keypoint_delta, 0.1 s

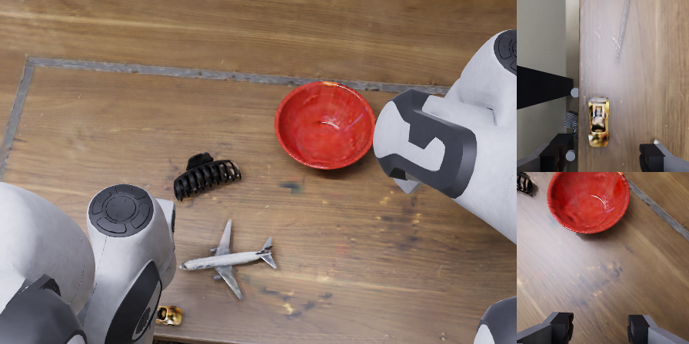R 256 953 519, -9 99 10, 77 0 64, 40. L -148 1045 351, 0 100 0, 10 0 100, 54. Camera 1135, 0 89 46, 100 0 0

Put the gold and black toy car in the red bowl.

R500501501497499498504499503 L500500500500500496501500505
